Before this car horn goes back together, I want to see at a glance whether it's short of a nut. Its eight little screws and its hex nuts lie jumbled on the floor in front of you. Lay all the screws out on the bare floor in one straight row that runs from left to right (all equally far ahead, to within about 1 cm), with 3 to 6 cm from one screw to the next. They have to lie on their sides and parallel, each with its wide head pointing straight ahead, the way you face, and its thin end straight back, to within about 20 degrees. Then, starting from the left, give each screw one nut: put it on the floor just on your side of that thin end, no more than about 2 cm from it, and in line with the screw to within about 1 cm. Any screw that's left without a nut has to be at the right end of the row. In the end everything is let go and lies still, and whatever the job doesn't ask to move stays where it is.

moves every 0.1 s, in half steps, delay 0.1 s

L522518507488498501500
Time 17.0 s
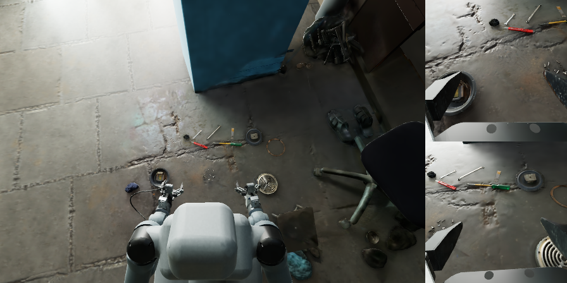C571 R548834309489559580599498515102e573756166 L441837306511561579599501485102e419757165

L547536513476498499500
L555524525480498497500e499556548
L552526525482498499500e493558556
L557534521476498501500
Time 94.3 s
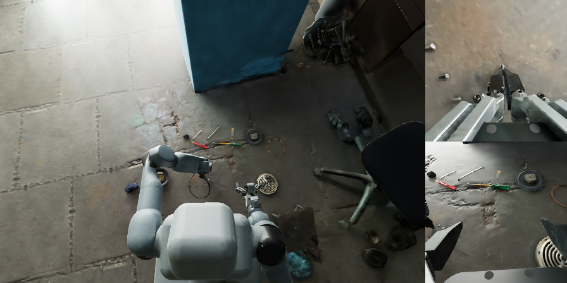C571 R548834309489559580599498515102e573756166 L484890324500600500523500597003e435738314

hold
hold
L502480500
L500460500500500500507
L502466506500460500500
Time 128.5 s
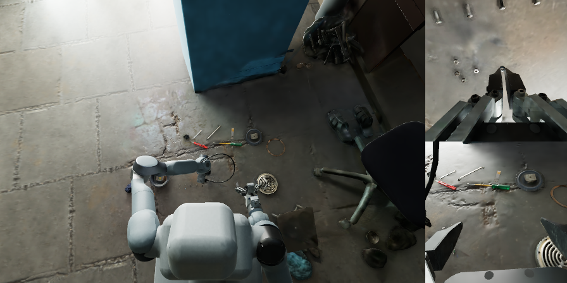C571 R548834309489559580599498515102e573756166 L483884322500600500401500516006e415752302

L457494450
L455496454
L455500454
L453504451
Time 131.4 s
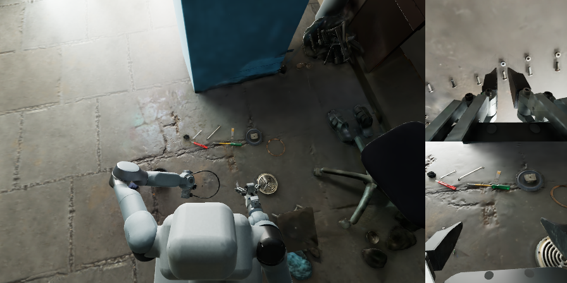C571 R548834309489559580599498515102e573756166 L463885301500600499401500517015e397748295

L555492549
L555494551
L555494547e554498529
L551498549e556498527
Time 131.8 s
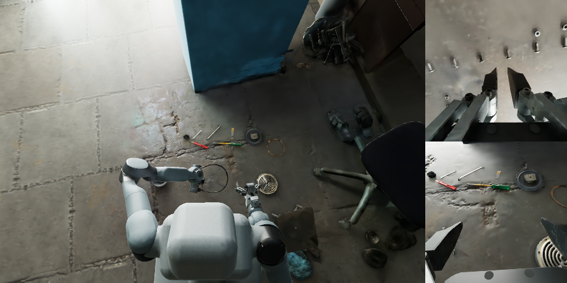C571 R548834309489559580599498515102e573756166 L475884309500600499402500517015e407750300

L549502549
L547502545
L530500530
L521502523
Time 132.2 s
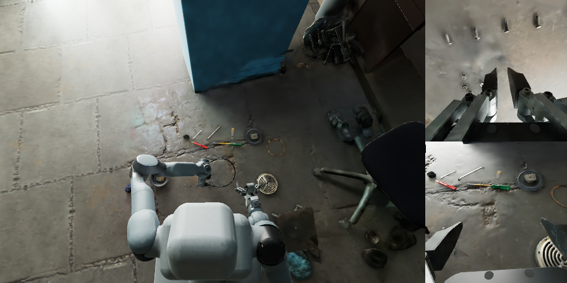C571 R548834309489559580599498515102e573756166 L485884317500600500402500518015e417750304

L521504521
L525502521
L519502517
L515504513
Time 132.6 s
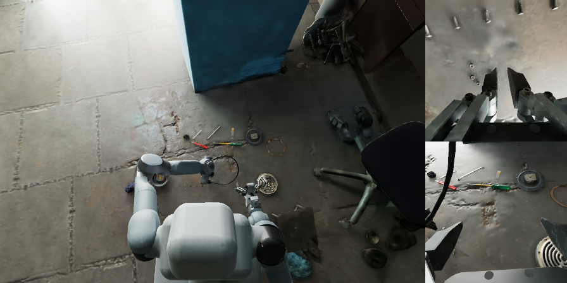C571 R548834309489559580599498515102e573756166 L490884321500600500402500517015e422751305

L515502511
L513502509e506516492
L513500509e503518490
L512502507
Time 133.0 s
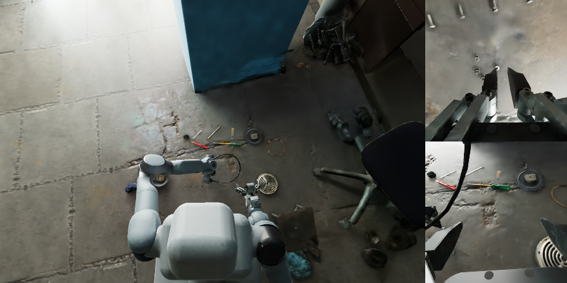C571 R548834309489559580599498515102e573756166 L492885323500600500402500517015e424753304

L511500509
L506500506
hold
hold
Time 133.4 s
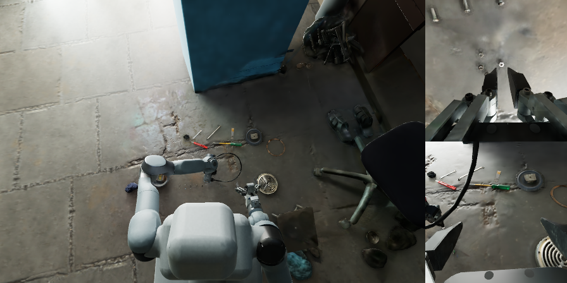C571 R548834309489559580599498515102e573756166 L494885324500600500401500517015e426754304

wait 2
L500506500
L500512498
L500516498
L500516500
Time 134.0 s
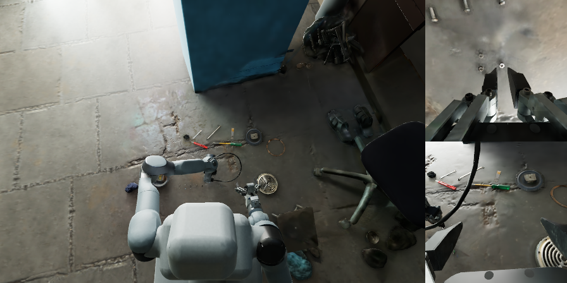C571 R548834309489559580599498515102e573756166 L494887324500600500401500517015e426755303

L498516500
L498512500e499518488
L498506498e495514488
hold
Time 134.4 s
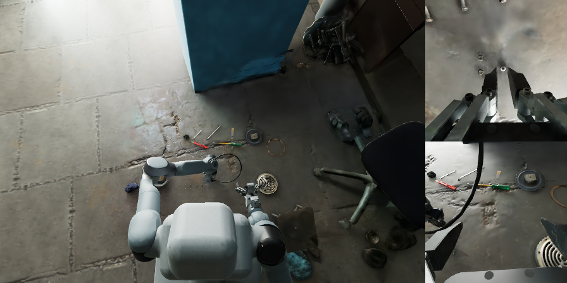C571 R548834309489559580599498515102e573756166 L494889324500600500402500517015e427757302

hold
hold
hold
hold
hold
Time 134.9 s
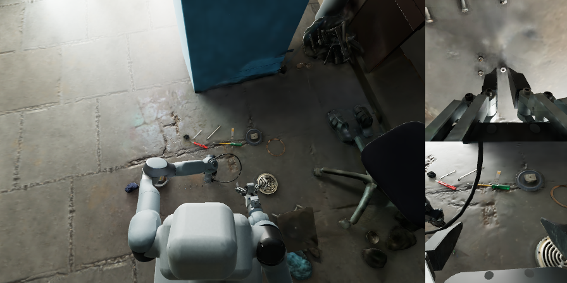C571 R548834309489559580599498515102e573756166 L494889324500600500401500517015e427758302

hold
L500502500500500500495
L500502500500500500495
L500502500500500500495
L502500500500500500495
L502500500500500500495
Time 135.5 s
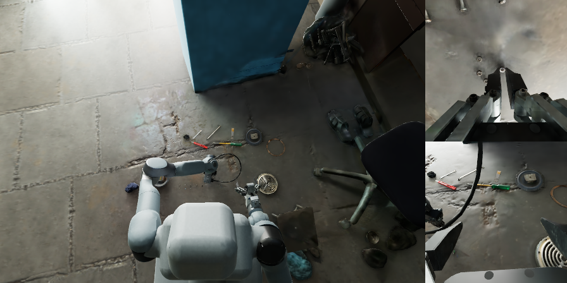C571 R548834309489559580599498515102e573756166 L494889324500600500401500517008e427758302

L502500500500500500495
L500500500500500500495
L500500500500500500495
L500500500500500500507
L500480500
L500460500
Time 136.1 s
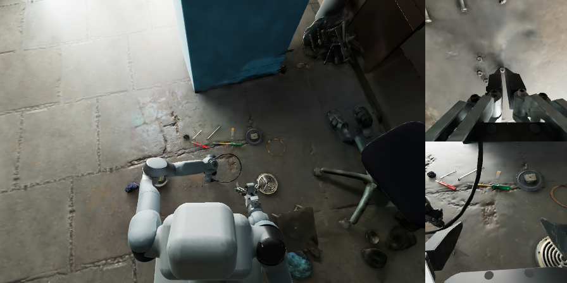C571 R548834309489559580599498515102e573756166 L494889324500600500401500517007e426757302

L481464483
L462480462
L447492445
L451496443
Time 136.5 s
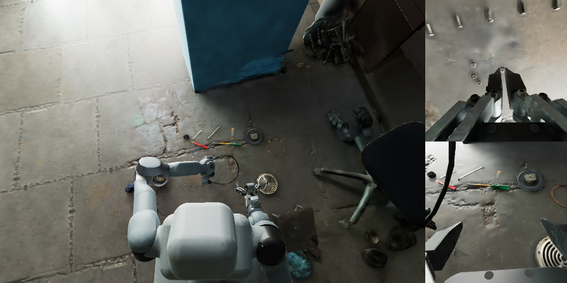C571 R548834309489559580599498515102e573756166 L489884319500600500401500516007e418755301

L453500441
L450502439
L470502460
L476504467
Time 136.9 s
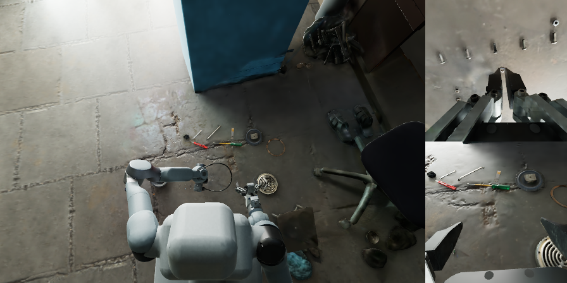C571 R548834309489559580599498515102e573756166 L479884309500600500401500517007e408754298

L474506469
L466510464
L474508467
L483504477
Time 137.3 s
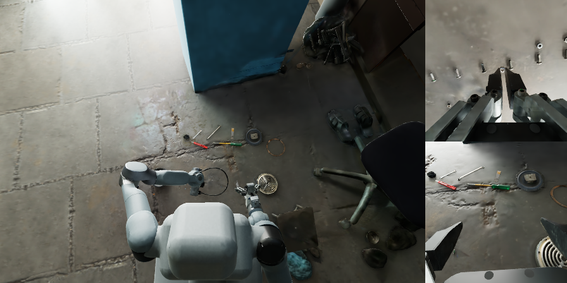C571 R548834309489559580599498515102e573756166 L474885303500600500401500517007e404753296

L483504481
L487502485
L491508490e500496504
L498512496e506498506
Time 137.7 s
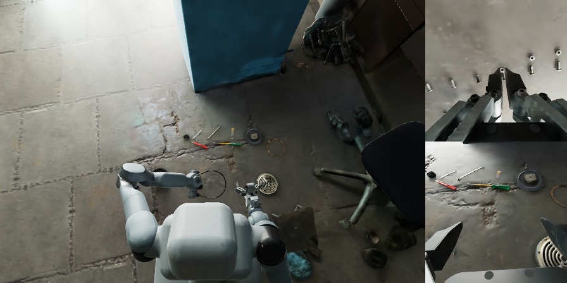C571 R548834309489559580599498515102e573756166 L471886300500600500401500517007e401753294

L498514502
L498514504
L498512500
L498506500
